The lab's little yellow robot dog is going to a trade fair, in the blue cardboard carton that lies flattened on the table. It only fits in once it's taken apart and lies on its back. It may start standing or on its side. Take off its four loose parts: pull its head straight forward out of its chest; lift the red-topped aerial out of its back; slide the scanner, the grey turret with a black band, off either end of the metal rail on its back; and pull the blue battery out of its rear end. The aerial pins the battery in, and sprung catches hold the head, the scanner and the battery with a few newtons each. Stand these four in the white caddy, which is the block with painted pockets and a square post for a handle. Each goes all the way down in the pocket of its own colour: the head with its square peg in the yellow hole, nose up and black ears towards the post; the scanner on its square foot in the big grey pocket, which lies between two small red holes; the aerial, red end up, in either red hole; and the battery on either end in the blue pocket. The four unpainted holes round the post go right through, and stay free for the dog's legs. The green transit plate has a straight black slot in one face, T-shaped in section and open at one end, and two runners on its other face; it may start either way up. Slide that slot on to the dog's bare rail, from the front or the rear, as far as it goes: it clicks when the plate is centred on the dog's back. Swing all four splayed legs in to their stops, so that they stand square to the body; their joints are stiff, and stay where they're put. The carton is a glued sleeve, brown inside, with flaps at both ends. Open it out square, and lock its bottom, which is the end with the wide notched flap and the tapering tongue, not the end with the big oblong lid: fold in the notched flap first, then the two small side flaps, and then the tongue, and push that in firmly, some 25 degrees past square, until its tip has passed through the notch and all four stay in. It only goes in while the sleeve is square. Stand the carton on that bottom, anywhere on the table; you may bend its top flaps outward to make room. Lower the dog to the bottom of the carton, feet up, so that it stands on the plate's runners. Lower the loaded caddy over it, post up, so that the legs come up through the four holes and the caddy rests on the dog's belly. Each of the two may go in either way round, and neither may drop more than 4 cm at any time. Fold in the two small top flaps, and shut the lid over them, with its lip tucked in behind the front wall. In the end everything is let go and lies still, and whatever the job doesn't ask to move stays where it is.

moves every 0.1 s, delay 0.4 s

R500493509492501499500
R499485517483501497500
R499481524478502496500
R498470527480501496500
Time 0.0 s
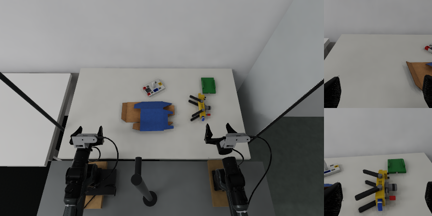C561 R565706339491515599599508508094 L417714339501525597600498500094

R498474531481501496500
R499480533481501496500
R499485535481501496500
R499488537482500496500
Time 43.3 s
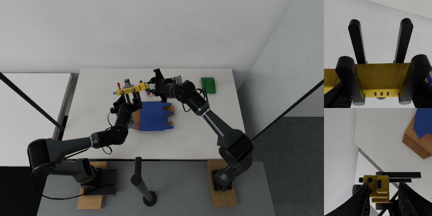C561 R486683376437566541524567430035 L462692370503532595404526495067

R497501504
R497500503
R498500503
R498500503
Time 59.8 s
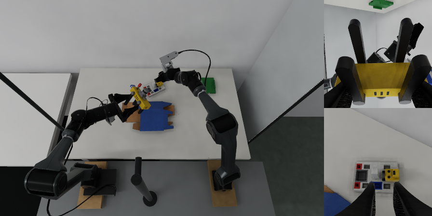C561 R501708412460575552583506555023 L469687359583525551448500585067

R494465455487501518521
R490469453486500519511
R487472451485499519500
R483481454485497516500
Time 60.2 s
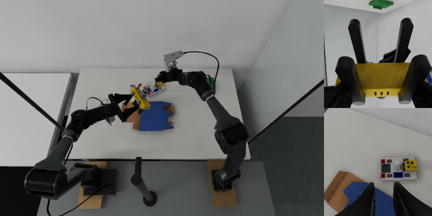C561 R500692397449572548582523553028 L469687359583525551448500585067

R481491460486496513500
R482499467487496509500
R484504474488496507500
R487507482489497505500
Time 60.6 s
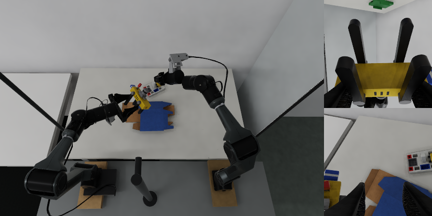C561 R497678383436564543576544548044 L469687359583525551448500585067

R488508485490497504500
R488509487490497504500
R488510487490497503500
R488511488490497503500
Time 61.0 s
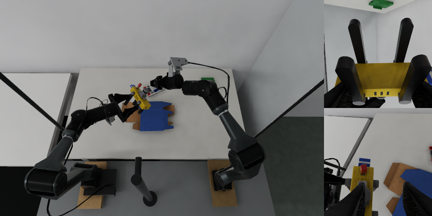C561 R493672373428559537569555546044 L469687359583525551448500585067

R489511489490497503500
R489511490491497503500
R489511490491497502500
R490511491491497502500
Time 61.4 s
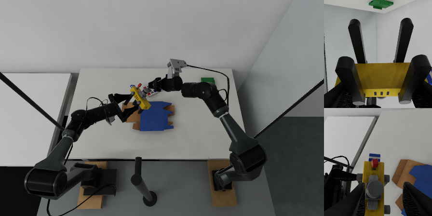C561 R491671369426557535567560544044 L469687359583525551448500585067

R492511494492497501500
R493512496493498500500
R493513497494498500500
R493513498494497500500
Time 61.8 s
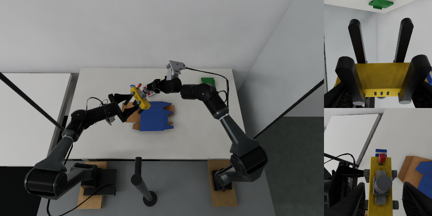C561 R490670366424556532565563543044 L469687359583525551448500585067

R494514499494497499500
R494513500494498499500
R495512501495498499500
R496510501496499500500
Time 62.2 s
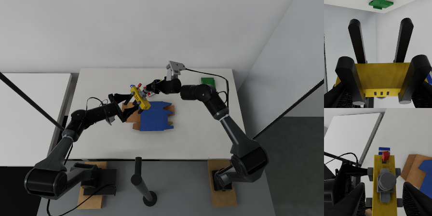C561 R489670365423556531564565542044 L469687359583525551448500585067

R497505500
R498502500
hold
hold
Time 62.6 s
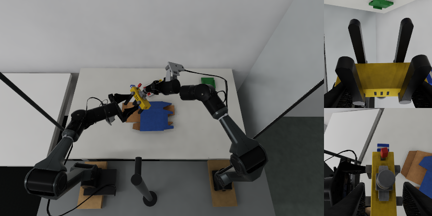C561 R489672365423557528564566540044 L469687359583525551448500585067

hold
hold
hold
R495505501
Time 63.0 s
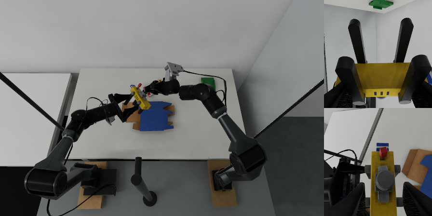C561 R488673365423557527563567539044 L469687359583525551448500585067

R490509502
R488512503
R489511505
R492508506
R493506506
R494504505
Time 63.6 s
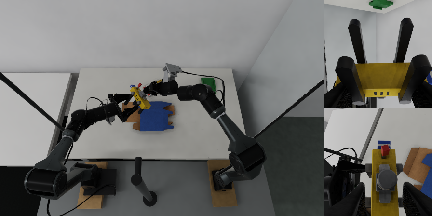C561 R486675364423558526563567540044 L469687359583525551448500585067

R495503506
R495502507502502501500
R496501507502502501500
R498499505502502501500
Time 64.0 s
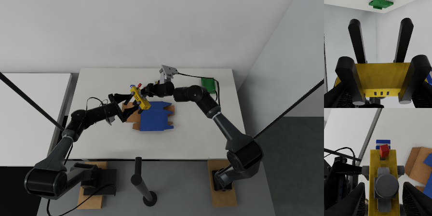C561 R483678365423558526563567539044 L469687359583525551448500585067

R500498504
R501498503
R501498503
R501498503
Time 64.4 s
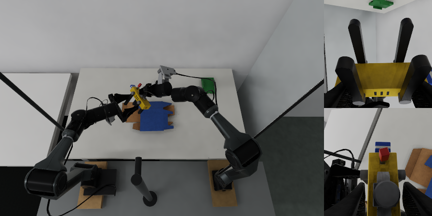C561 R481680366423558526563567539044 L469687359583525551448500585067

R501498502
R501498501
hold
hold
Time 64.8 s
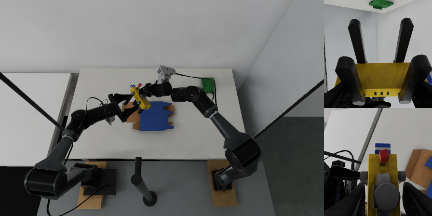C561 R481680367423557527563567539044 L469687359583525551448500585067

R501499500500500500475
R501499500500500500475
R501499500500500500486
hold
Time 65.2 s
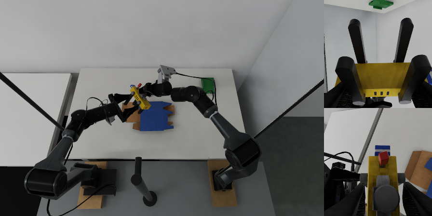C561 R481679367423557528563567539044 L469687359583525551448500585067

hold
hold
R502500497500500499506
R504500495
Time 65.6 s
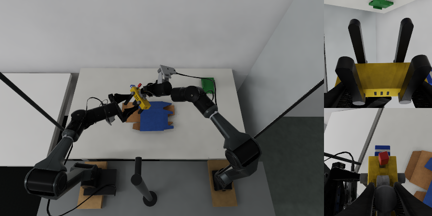C561 R481679367423557528563567539023 L469687359583525551448500585067

R504500494
R504500494
R503501494
R503501495 L499500502
R502501496 L498500503
R502501496 L498500503
R502501496 L498500503
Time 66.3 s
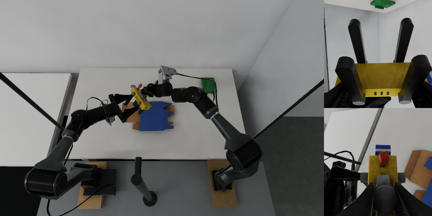C561 R482679366423557528563567539023 L470687359583525549449500586067

R501501497 L498500503
R501501497 L498500503
R501500498 L499500502
hold
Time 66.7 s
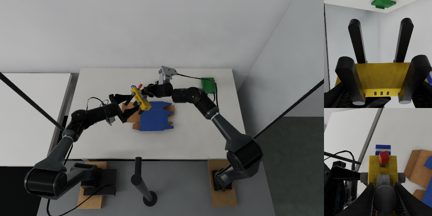C561 R482679366423557528563567539023 L470687358584525549449500586067

hold
hold
hold
hold
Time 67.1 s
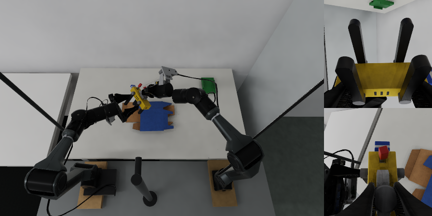C561 R482679365423557528564567539024 L469687359583525550448500585067

R504501493
R508501486
R511501482
R511500482
R511500482 L501500498
R512501480 L501500498
